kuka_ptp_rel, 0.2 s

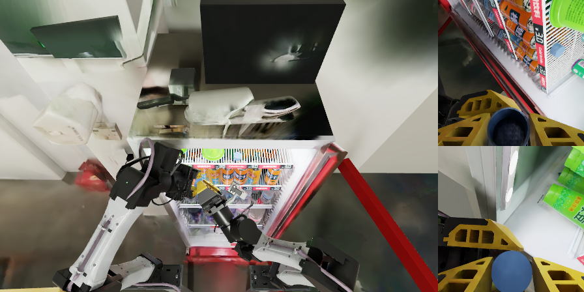R joints 60 70 21 75 21 54, 219 39 783, 72 56 40, 55 -12 -82, 29. L joints -29 71 92 -75 15 -100, 225 58 787, 37 -50 -78, 80 -25 54, 28. Camera -99 -22 1448, 57 1 -82, 1 -100 -1

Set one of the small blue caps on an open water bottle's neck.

R: PTP_REL {A1 -0.06, A2 0.36, A3 0.09, A4 0.35, A5 0.12, A6 0.15}
R: GRIP(0.0)
L: GRIP(45.5)
